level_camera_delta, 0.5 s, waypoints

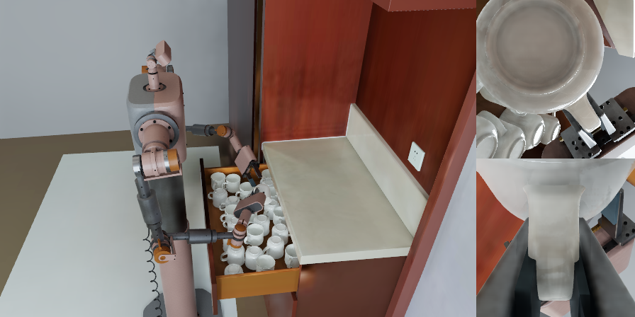R 83 1236 1535, 26 9 96, -80 58 16, 9. L 88 1233 1620, 43 43 -79, 30 -90 -33, 78. Camera 1440, 0 56 83, 100 0 0

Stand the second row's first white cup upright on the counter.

R498494502497497496491 L486495525506509493500
